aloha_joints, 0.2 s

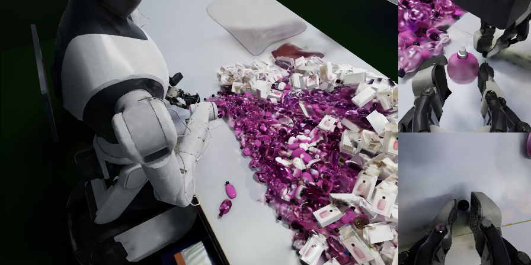R joints -78 -76 45 -104 -75 -28 72, 271 46 19, 11 46 -88, 97 -24 0, 16. L joints 27 -32 44 -101 34 17 50, 263 143 77, 55 -80 -24, -83 -56 0, 37. Camera -25 -573 919, 25 52 -82, 90 -45 0
[0.472, -0.566, 0.774, -1.761, 0.595, 0.303, 0.871, 0.31, -1.363, -1.333, 0.786, -1.813, -1.307, -0.494, 1.254, 0.13]

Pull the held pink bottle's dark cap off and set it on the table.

[0.472, -0.566, 0.774, -1.761, 0.595, 0.303, 0.871, 0.00, -1.363, -1.333, 0.786, -1.818, -1.304, -0.493, 1.260, 0.29]
